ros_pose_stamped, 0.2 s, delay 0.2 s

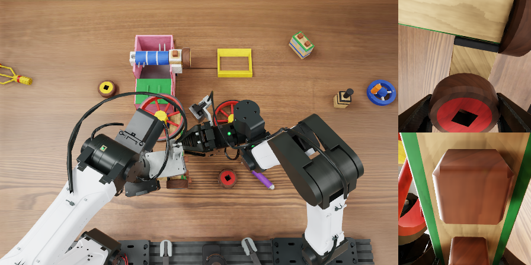R 245 77 128, -20 98 -6, 9 -4 -100, 31. L 179 143 149, 12 -8 -99, -97 -22 -9, 51. Camera 20 23 905, 32 0 -95, -2 -100 -1
right_pose: {position: {x: 0.2455, y: 0.0774, z: 0.1278}, orientation: {x: -0.719, y: -0.104, z: 0.043, w: 0.686}}
right_gripper: {position: 0.0313}
left_pose: {position: {x: 0.1795, y: 0.1434, z: 0.1494}, orientation: {x: -0.778, y: 0.625, z: -0.070, w: 0.004}}
left_gripper: {position: 0.0512}

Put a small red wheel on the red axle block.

right_pose: {position: {x: 0.2446, y: 0.0790, z: 0.1454}, orientation: {x: -0.710, y: -0.115, z: 0.056, w: 0.692}}
right_gripper: {position: 0.0000}
left_pose: {position: {x: 0.1746, y: 0.1463, z: 0.1376}, orientation: {x: -0.784, y: 0.620, z: -0.042, w: 0.000}}
left_gripper: {position: 0.0102}
